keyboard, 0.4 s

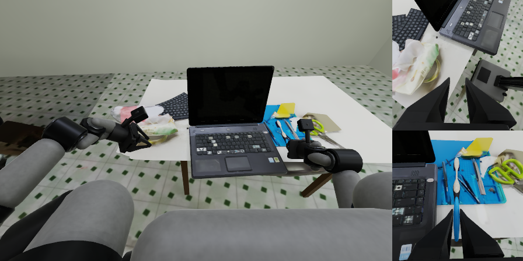R 383 511 410, 2 67 74, 100 -1 -2, 13. L -175 437 370, 60 74 30, 44 0 -90, 32. Base. Camera 551, 0 72 70, 100 0 0

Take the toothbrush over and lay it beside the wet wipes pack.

R> a23 r23 s19 q8 j1 x13 L> d13 f4 w2 e1 x1
